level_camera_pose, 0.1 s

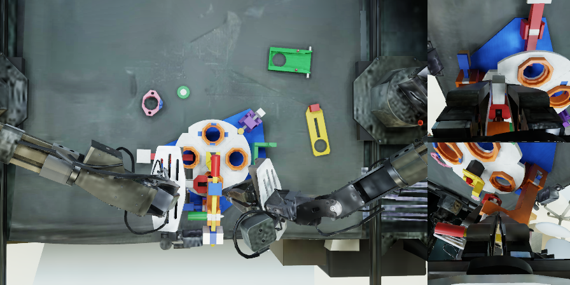R 64 710 -77, -77 64 1, 29 38 -88, 0. L -15 741 -61, 26 97 1, 3 -2 100, 13. Camera 852, 6 100 3, 100 -6 0
R516677231423564501529538412000 L496685235526597501503498600013

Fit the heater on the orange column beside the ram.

R516677231423564502529537412000 L498685235526596501503498600000
